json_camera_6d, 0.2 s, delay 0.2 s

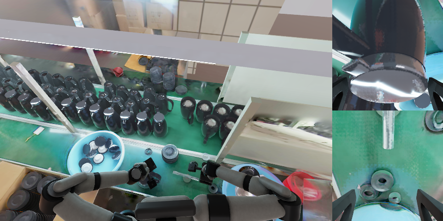R 235 401 976, 2 61 79, 28 -76 59, 69. L -137 348 956, -18 36 92, -83 44 -34, 89. Camera 1173, -1 -62 -79
{"right": {"position": [0.235, 0.401, 0.976], "rotation": [-0.960, -0.209, 0.187, 0.280, -0.760, 0.586], "gripper": 0.069}, "left": {"position": [-0.137, 0.348, 0.956], "rotation": [0.522, 0.824, -0.219, -0.833, 0.439, -0.336], "gripper": 0.089}}

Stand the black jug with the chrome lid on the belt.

{"right": {"position": [0.235, 0.401, 0.976], "rotation": [-0.960, -0.209, 0.187, 0.280, -0.761, 0.585], "gripper": 0.070}, "left": {"position": [-0.137, 0.348, 0.957], "rotation": [0.516, 0.828, -0.218, -0.838, 0.435, -0.331], "gripper": 0.086}}
